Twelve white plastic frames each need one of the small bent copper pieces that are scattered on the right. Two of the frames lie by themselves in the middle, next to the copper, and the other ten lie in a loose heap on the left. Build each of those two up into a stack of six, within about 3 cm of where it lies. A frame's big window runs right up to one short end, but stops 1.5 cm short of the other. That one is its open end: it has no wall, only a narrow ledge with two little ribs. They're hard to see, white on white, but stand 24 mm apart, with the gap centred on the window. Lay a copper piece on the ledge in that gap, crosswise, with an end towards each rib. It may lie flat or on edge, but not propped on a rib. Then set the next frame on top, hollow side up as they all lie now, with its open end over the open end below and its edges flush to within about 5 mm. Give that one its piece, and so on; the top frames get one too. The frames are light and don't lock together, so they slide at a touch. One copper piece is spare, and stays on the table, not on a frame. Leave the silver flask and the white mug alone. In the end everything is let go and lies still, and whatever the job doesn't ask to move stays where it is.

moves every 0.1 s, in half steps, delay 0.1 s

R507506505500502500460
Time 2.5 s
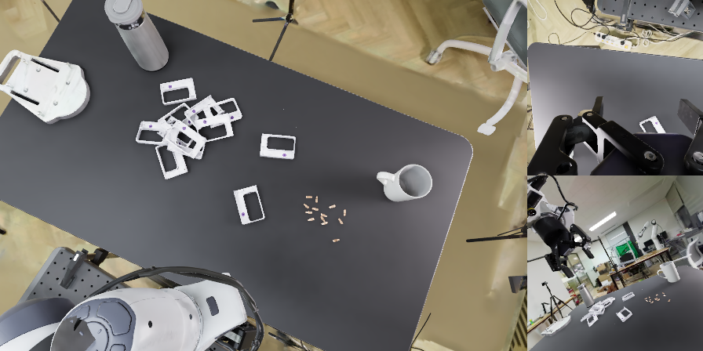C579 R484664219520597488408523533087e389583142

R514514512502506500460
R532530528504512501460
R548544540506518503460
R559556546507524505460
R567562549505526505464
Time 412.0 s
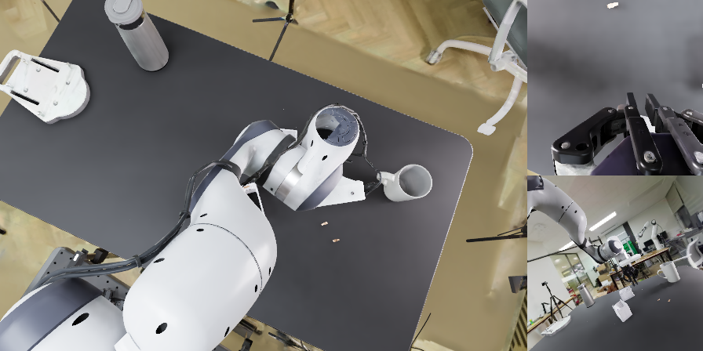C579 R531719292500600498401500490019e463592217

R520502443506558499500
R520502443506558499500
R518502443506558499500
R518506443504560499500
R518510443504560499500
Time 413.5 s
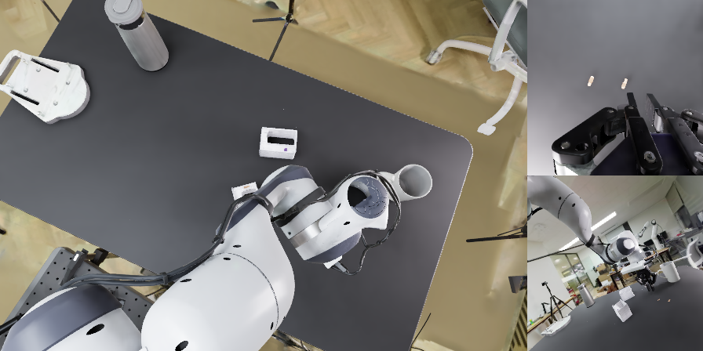C579 R542729266499600499446500584019e465591215

R510554486502544498500
R509546489502532498500
R509540493502524498500
R507538495502518498500
R507538495502514498500
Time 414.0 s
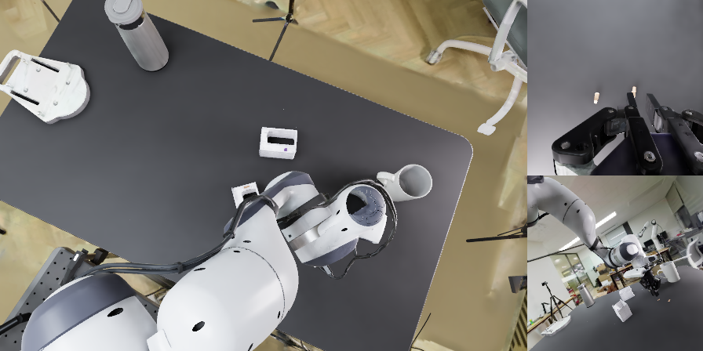C579 R543735265499600499463500593019e467594217

R508532497502510498500
R508532497502508498500
R508532499502506498500
R508528499
R508524499
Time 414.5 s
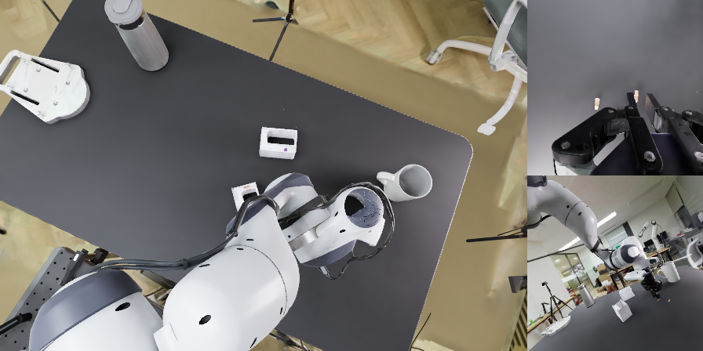C579 R542737264499600499466500594019e468596218

R510520499
R510518499
R508516499
R506512501
R502506502
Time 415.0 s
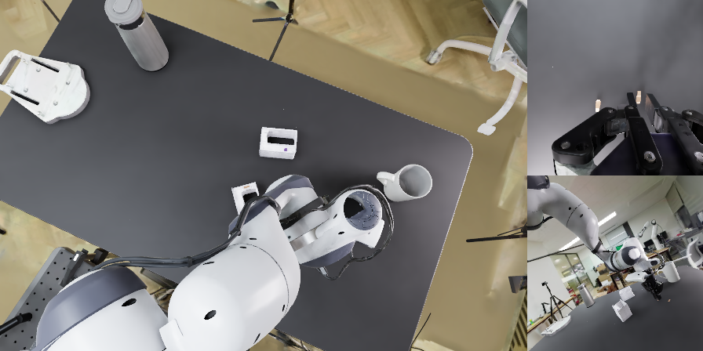C579 R543740264500600500467500594019e468597219

hold
hold
hold
hold
hold
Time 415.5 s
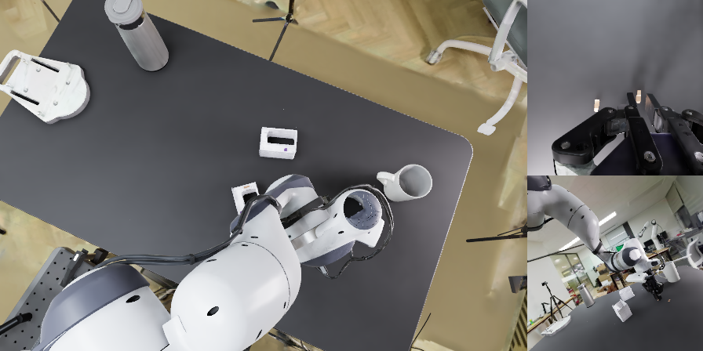C579 R544740264500600500467500594019e469598219

hold
R500500500500496500500
R500500500500492500500
R500500500500492500500
R500502500500492500500
R500504500500492500500
R500504500500494500500
R500506500
R500506500
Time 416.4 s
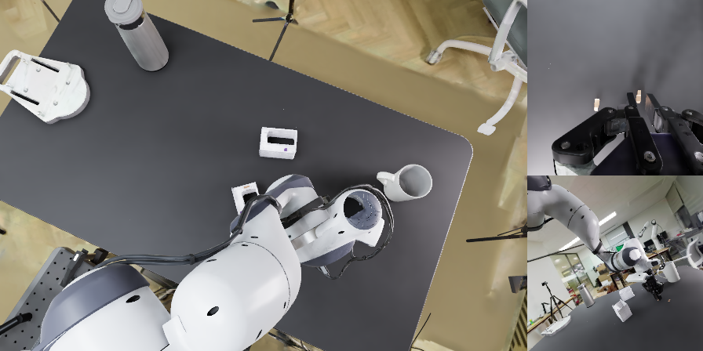C579 R544740264500600500466500594019e469598219

R500506500
R500508502
R500508502
R500508502
R500506502
R502506502
hold
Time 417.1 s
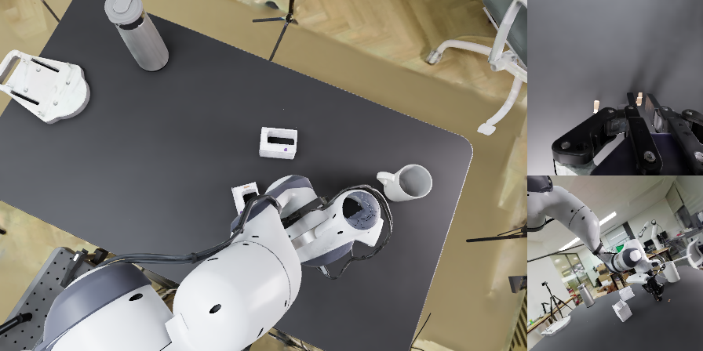C579 R544742264500600500464500593019e469598219

hold
hold
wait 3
R500502498500500500480
R500502498500500500480
R500502498500500500483
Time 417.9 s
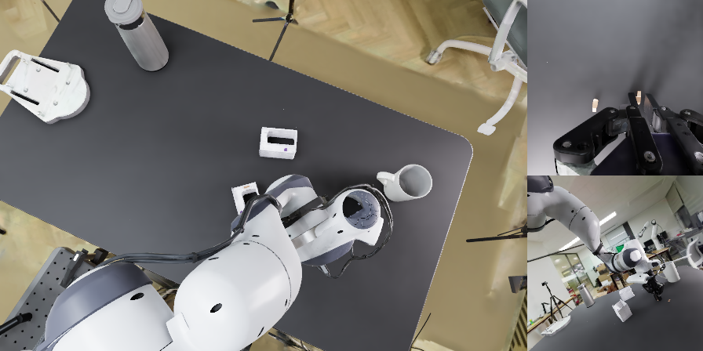C579 R544742265500600500464500593007e469599219

R499502496500500500493
R499502496500500500495
R499502496500500500495
R499502496500500500495
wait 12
R498494498
R498484498
R498462498500494500495
R498440498500486500495
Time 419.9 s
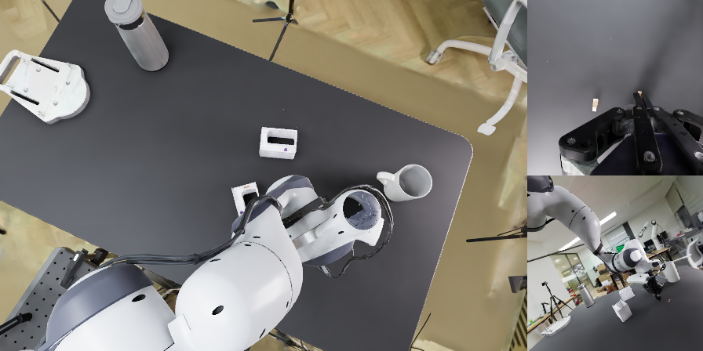C579 R544742265500600500463500593004e469598219

R494396503500472500495
R489358506500460502495
R467360527499458504495
R447376544499458504495
R435404553499462504495
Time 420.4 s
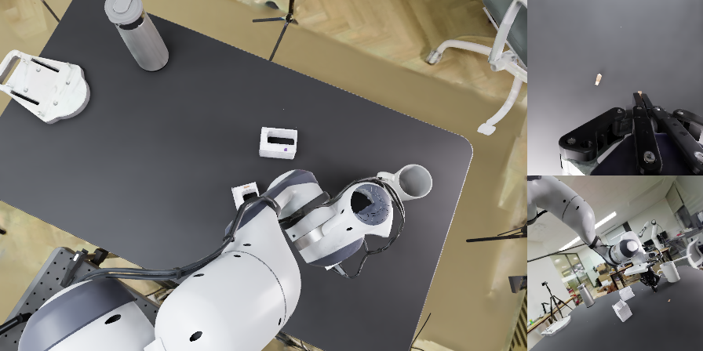C579 R545726268501600501444500583004e465592216

R424440563499462504495
R422462565498464502495
R421474569496464503495
R440478549496474503495
R442476550496474503495
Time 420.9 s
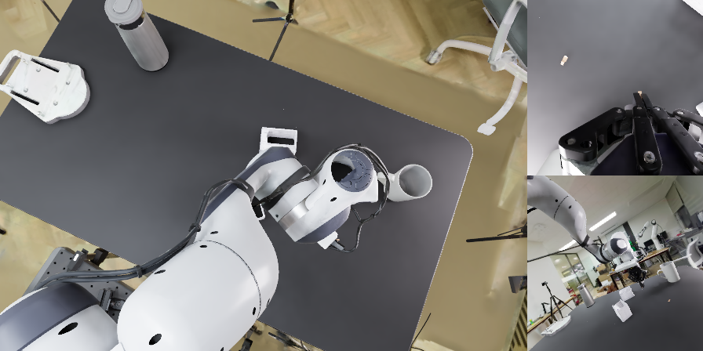C579 R534721281501600501427499568004e461589216

R443476552496472501495
R438476563496466501495
R451476551498474500495
R449476557498474502495
R450476561496472503495
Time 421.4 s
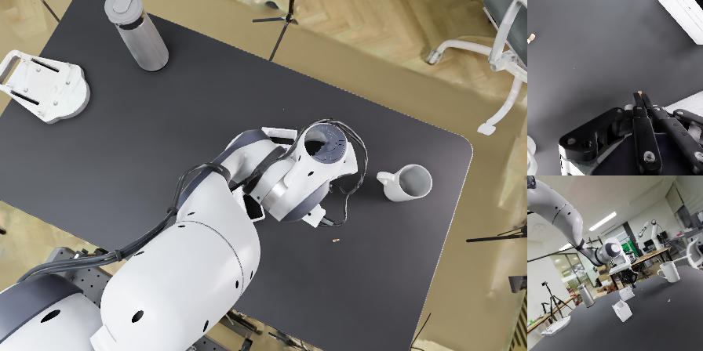C579 R525721291500600502416500555004e458589219

R445478572496468501495
R456480559496476501495
R454484563496474501495
R452488565496472503495
R448488574496466503495
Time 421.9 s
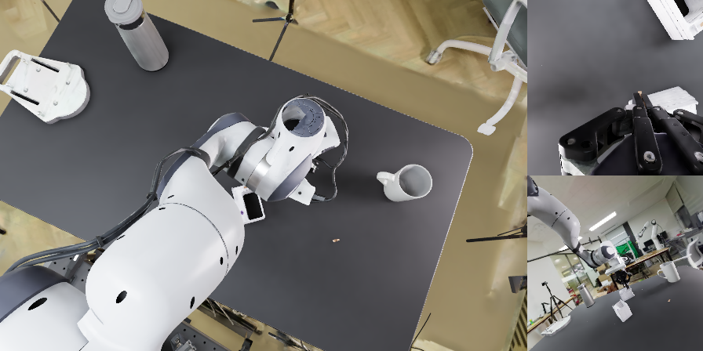C579 R517720301501600502409500541004e457590222

R460488560496476503495
R456488563496474501495
R456488565496472501495
R453486569496470501495
R460486560496476501495
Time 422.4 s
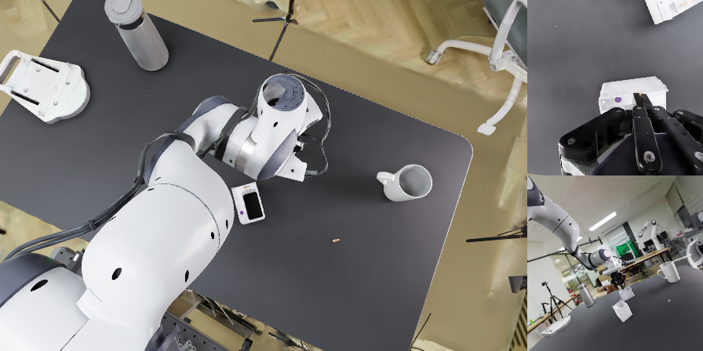C579 R509720312500600502403500524004e456592226

R465490553496480501495
R472492544496482501495
R475494538496484501495
R478492531496488501495
R485498522496492501495
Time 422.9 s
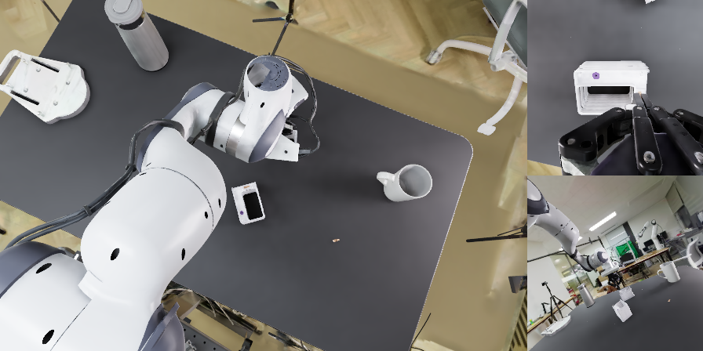C579 R503721321500600502401500511004e455595229

R488500516496494501495
R491500511
R493500509
R493498511
R493496511
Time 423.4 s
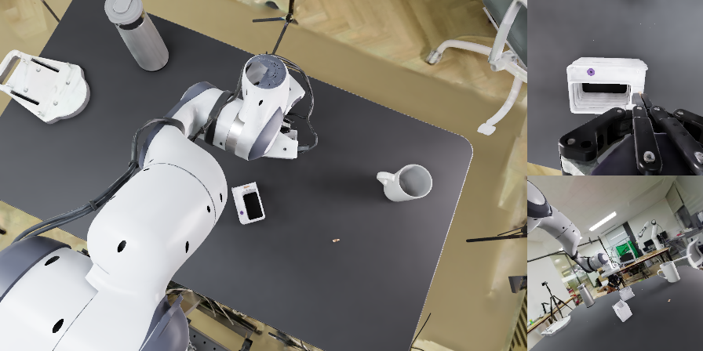C579 R502724321499600501400499509004e456596231

R493496511
R493494511
R496494513
R496492513
R496492513
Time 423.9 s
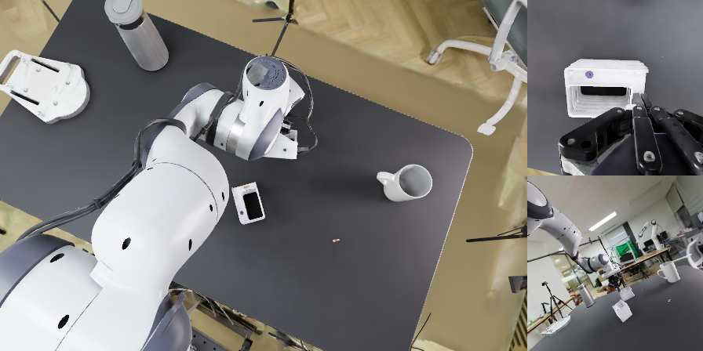C579 R502725321499600501400499509004e456597231

R496490513
R496488513
R496488513
R496488513
R495490511
R497492506
R500496500
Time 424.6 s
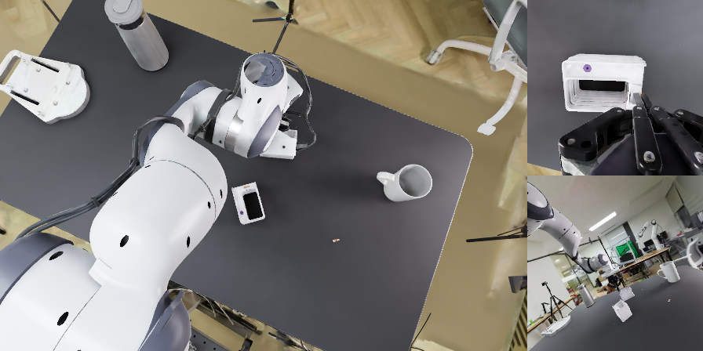C579 R502724323500600501400500508004e456597232

R501498496
R501500494
R501500496
hold
hold
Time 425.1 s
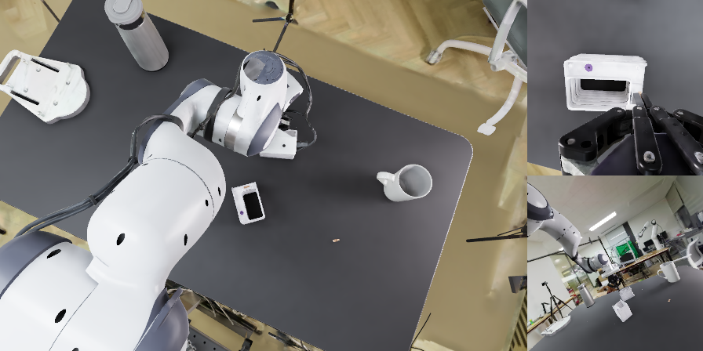C579 R502724323500600500400500508004e456597232

hold
hold
hold
R498500500500502500514
R498500500500502500508
R498500500500502500508
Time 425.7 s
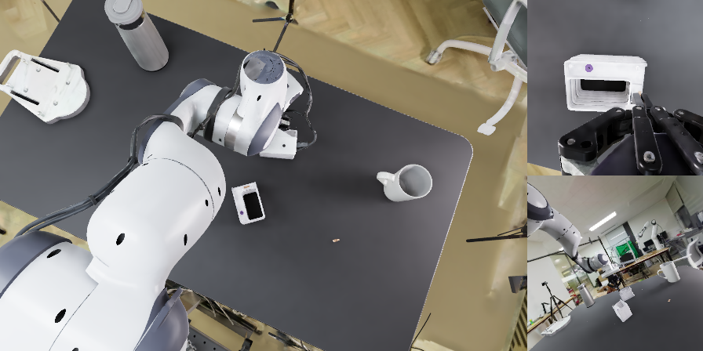C579 R502724323500600500400500509014e455597232

hold
hold
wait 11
R500492500
R500486500
R500468500500500500540
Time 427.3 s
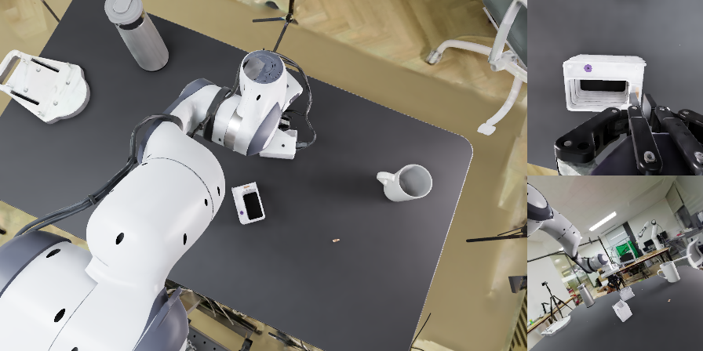C579 R502724323500600500400500509013e455597232

R500452500500500500540
R500420512500500500540
R499394522500498500540
R498388531500498500540
R497396537500498502540
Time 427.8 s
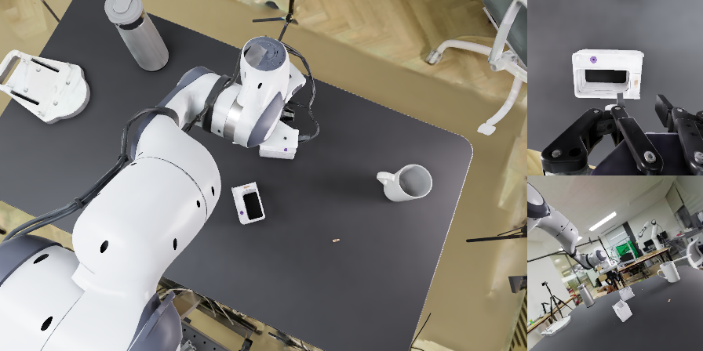C579 R503712326500600500400501510051e454595231

R496422531500498502536
R497446525500498502527
R498470514500498502518
R499486506500498502509
R498494502
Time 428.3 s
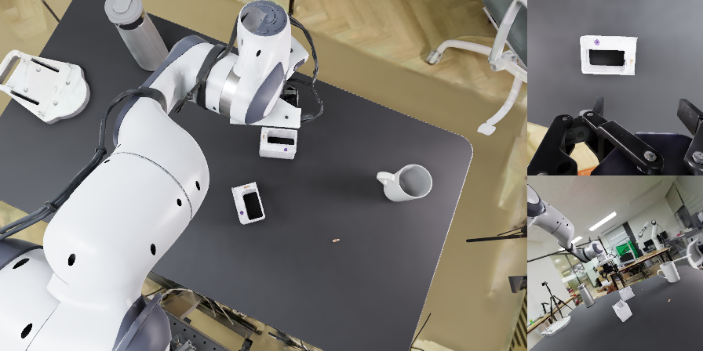C579 R503702330501600500400501510087e452593231

hold
hold
hold
hold
hold
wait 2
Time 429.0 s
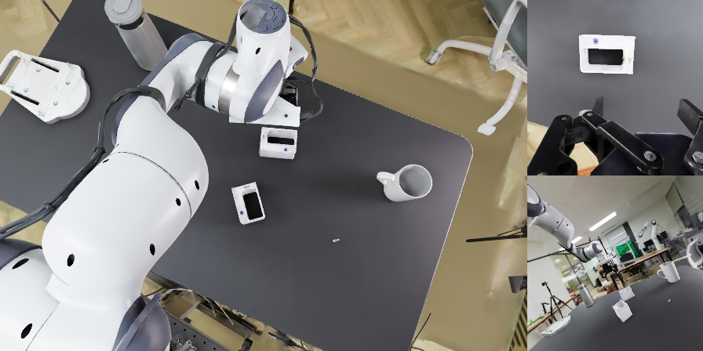C579 R502701330500600500400500509087e452593231

hold
hold
hold
hold
hold
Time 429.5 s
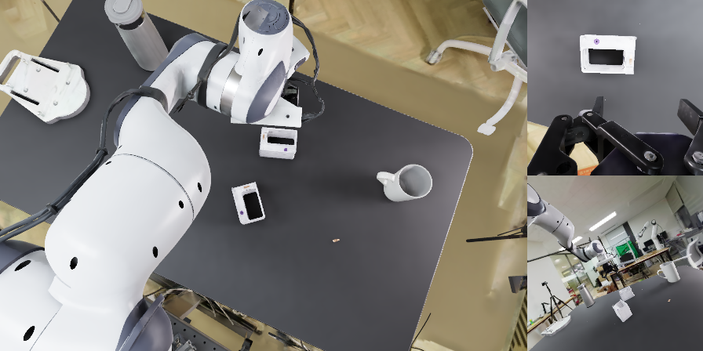C579 R502701330500600500400500509087e452593230

hold
hold
hold
hold
hold
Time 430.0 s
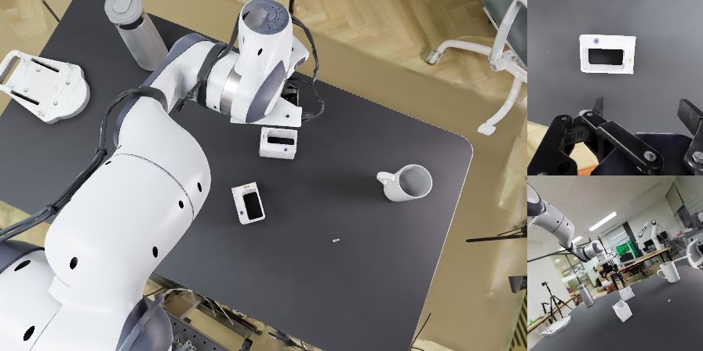C579 R502701330500600500400500509087e452593230

hold
hold
hold
hold
hold
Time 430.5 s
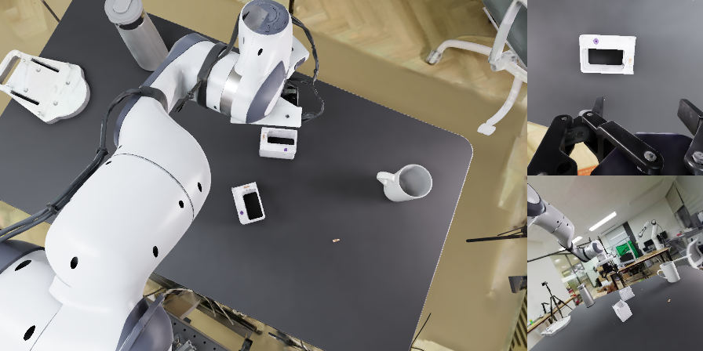C579 R502702330499600500400500509087e452593230

done
